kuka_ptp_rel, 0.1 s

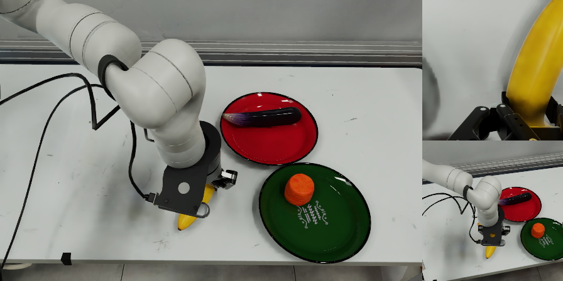R joints 30 66 181 -123 -81 -93 -64, 420 -5 32, 24 7 -97, -28 96 0, 45. Camera 102 -203 657, 54 31 -78, 50 -86 0

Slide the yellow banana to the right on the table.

PTP_REL {A1 0.01, A2 0.54, A3 -0.02, A4 -0.04, A5 -0.18, A6 -0.03, A7 0.49}
GRIP(0.0)
